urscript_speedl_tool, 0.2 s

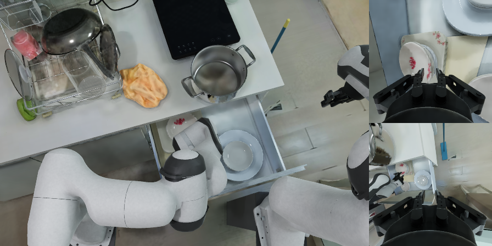R 500 972 370, -25 97 -4, 96 25 13, 30. L 9 1407 335, -18 85 49, 25 52 -81, 36. Camera 1126, 0 96 29, 100 0 0

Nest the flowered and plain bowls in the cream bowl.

speedl(in_tool([0.000, 0.000, 0.000, 0.00, 0.00, 0.00]), a=5) # right
rq_move(164) # right
speedl(in_tool([0.001, 0.001, 0.007, 0.00, 0.00, 0.00]), a=5) # left
rq_move(148) # left
